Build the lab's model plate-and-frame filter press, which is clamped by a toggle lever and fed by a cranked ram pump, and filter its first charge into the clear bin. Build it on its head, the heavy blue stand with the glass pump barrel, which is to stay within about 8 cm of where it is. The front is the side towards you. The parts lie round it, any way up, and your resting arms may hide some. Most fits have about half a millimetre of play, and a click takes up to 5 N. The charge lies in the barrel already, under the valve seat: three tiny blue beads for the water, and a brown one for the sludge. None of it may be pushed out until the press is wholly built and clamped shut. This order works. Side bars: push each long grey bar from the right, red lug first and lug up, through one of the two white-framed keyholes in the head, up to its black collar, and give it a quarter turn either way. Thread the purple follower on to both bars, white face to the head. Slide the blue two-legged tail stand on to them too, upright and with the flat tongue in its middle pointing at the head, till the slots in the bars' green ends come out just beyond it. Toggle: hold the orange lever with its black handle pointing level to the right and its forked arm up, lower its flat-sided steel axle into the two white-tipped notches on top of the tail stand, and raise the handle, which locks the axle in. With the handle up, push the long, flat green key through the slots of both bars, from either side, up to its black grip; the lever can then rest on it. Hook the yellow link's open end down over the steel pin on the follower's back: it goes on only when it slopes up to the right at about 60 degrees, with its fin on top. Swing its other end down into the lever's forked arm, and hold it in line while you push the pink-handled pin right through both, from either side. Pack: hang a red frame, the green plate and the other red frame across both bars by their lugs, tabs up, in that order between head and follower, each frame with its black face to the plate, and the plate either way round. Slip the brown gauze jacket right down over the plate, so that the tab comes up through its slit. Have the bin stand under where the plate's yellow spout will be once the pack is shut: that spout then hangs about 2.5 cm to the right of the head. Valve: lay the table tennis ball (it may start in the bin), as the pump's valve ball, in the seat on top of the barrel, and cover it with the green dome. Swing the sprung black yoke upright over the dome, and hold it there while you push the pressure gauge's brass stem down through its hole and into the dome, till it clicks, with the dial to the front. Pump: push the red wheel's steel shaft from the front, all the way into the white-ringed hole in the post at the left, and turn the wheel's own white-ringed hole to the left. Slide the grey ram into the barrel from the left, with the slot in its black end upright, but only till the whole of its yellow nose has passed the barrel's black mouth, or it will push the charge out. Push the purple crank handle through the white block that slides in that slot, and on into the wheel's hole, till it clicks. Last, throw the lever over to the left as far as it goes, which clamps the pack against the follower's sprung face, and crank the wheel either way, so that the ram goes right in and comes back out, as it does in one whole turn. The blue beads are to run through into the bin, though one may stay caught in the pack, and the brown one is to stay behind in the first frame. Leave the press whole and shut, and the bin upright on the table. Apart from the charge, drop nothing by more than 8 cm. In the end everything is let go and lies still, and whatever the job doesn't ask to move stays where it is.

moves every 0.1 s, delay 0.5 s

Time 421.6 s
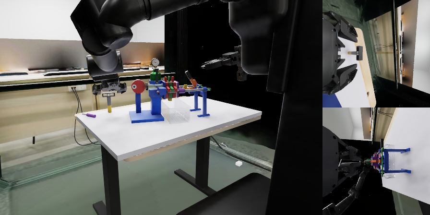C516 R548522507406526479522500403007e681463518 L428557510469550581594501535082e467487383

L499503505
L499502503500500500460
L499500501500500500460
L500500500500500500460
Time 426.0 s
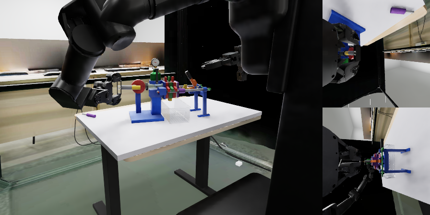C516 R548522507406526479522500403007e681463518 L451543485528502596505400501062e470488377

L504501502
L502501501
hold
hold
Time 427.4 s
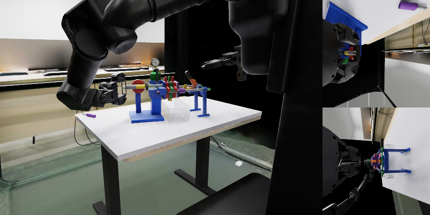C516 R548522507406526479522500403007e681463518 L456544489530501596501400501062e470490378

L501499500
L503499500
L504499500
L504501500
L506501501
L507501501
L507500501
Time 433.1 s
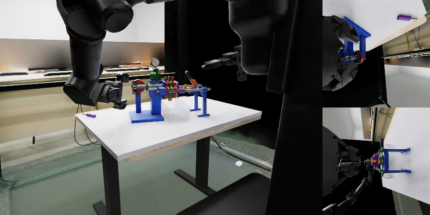C516 R548522507406526479522500403007e681463518 L459548482523519596515402516076e470478367

L480508503488495514500
L480508503488495514500
L481508503488494514500
L481507503489494513500
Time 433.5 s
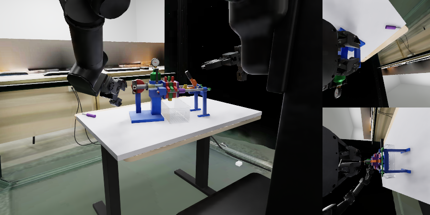C516 R548522507406526479522500403007e681463518 L451553483510540591530411535037e470472365

L482507504489495513500
L480507504488495514500
L481507505489495514500
L482507505489495513500
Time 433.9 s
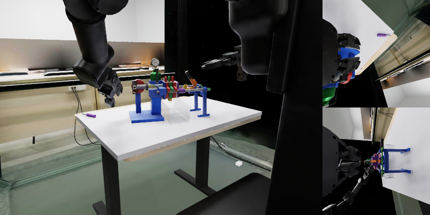C516 R548522507406526479522500403007e681463518 L444558483494557582543427554031e469471365

L482508504488495513500
L481507504488495513500e503526514
L481509503488494513500e504527516
L482509502490494512500
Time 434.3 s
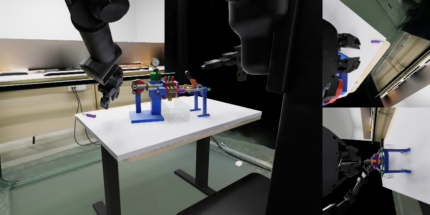C516 R548522507406526479522500403007e681463518 L436562483477568569550447569031e469475367

L485508502491496510500
L488506501492497508500
L492503501496498505500
L494503500497498504500
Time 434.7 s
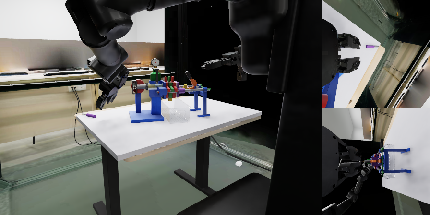C516 R548522507406526479522500403007e681463518 L429565485459573554553470580031e469483372

L493504498496498504500
L493504500495498504500
L493504500496498504500
L493503500496498504500
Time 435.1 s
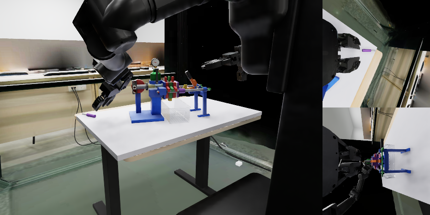C516 R548522507406526479522500403007e681463518 L424568485447573543551487585031e470490379

L493504498496498504500
L494503499497499503500
L497502499
L498501498
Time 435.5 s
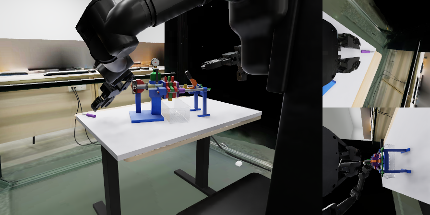C516 R548522507406526479522500403007e681463518 L422569486442572538549495587031e470492382

L498500498
L498501498
L498501498
L498501498
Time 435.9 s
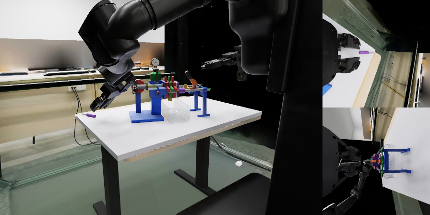C516 R548522507406526479522500403007e681463518 L420570486439571534548499588031e471494384

L498501498
L498501498
L499500498
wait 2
L493508503
L487514506500499501500
L487516507
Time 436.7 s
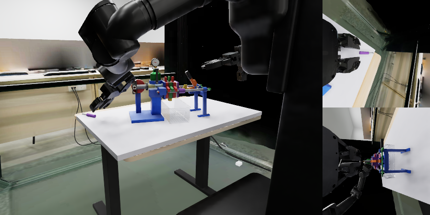C516 R548522507406526479522500403007e681463518 L420570486438571534548500588031e471494385

L492511505
L492508504
L493507504
L494507504
L496506503
L496505503
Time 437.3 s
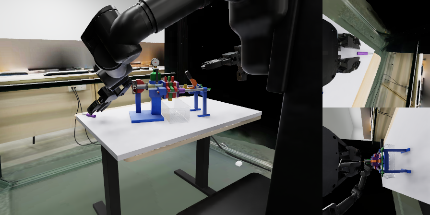C516 R548522507406526479522500403007e681463518 L416575487437571533547501588031e472497388

L496504503
L497504503
L498504502
L498504502
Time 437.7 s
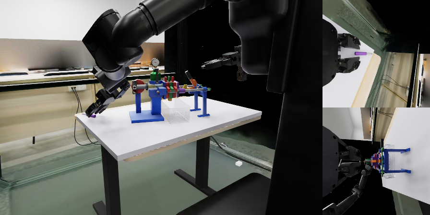C516 R548522507406526479522500403007e681463518 L413578488437571533547501588031e472498391

L498502502500501500469
L499501501500501500469
L501502500499500500477
L502503499499500500486
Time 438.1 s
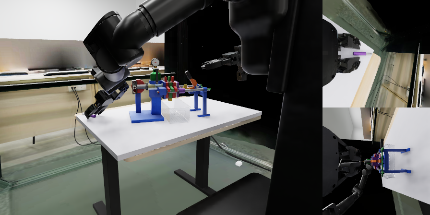C516 R548522507406526479522500403007e681463518 L411579489437571533547501588031e472499393

L502503499500500500486
L502503499500500500486
L502503498
L502503499
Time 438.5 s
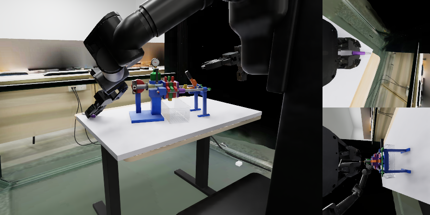C516 R548522507406526479522500403007e681463518 L410579490437570534547501588015e472499393

L502503499
L502503499
L502503499
L502503499
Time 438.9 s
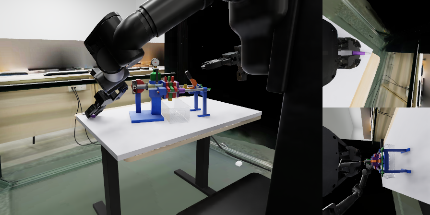C516 R548522507406526479522500403007e681463518 L410579490437570533547501588015e472499393

L502502499
L502502499
L502502499
L502502499
L501502499
L501502499
L501502499
L501502499
L501502499
L501502499
L501502499
hold
L506484490500505498490
L511466482501510497490
L511463477503511498490
L513468479504511499490
L518479479503511498490
L519480479503511498490
L518478479503511498490
L518480480503511498490
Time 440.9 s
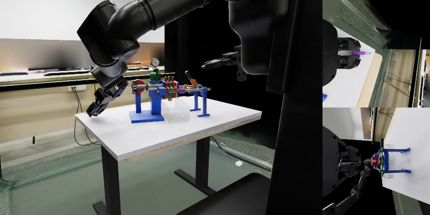C516 R548522507406526479522500403007e681463518 L415574485443572539555499583015e470492384

L518480480503511498490
L521481479503511498490
L520483481502510498490
L524484485502511498490
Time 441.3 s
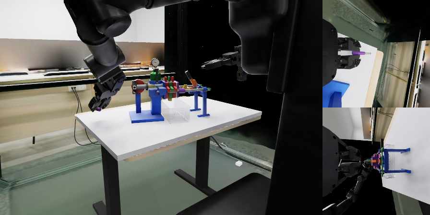C516 R548522507406526479522500403007e681463518 L424566476453573550568493573015e469478371

L527482488503512498490
L525483490503511499490
L526484494503511499490
L531483498503512498490e503473501
